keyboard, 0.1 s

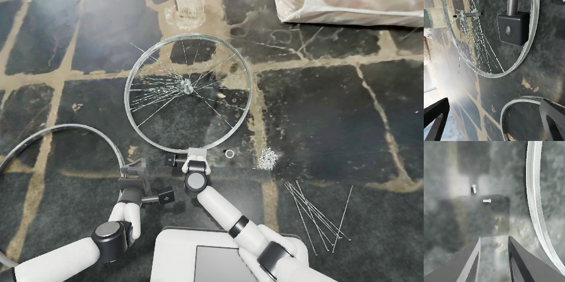R -121 847 221, -17 97 19, 10 -18 98, 27. L -250 658 146, 1 62 78, -4 78 -62, 89. Camera 941, -6 94 35, 100 7 0

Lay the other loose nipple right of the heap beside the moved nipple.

R> d2 r3 s1
